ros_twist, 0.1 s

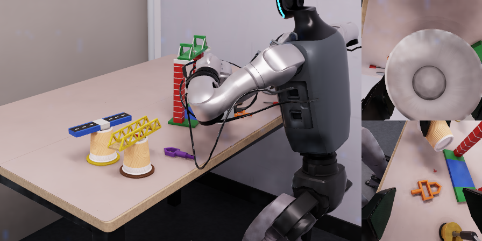R 202 -168 110, 9 85 -52, 92 12 37, 81. L 220 25 65, 31 -53 -79, 78 61 -11, 64. Camera -489 1169 564, 55 -75 -37, -80 -60 1

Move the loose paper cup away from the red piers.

right_twist: {linear: {x: 0.000, y: 0.000, z: 0.000}, angular: {x: 0.00, y: 0.00, z: 0.00}}
right_gripper: {position: 0.081}
left_twist: {linear: {x: 0.014, y: -0.060, z: -0.018}, angular: {x: 0.24, y: -0.15, z: -0.26}}
left_gripper: {position: 0.061}
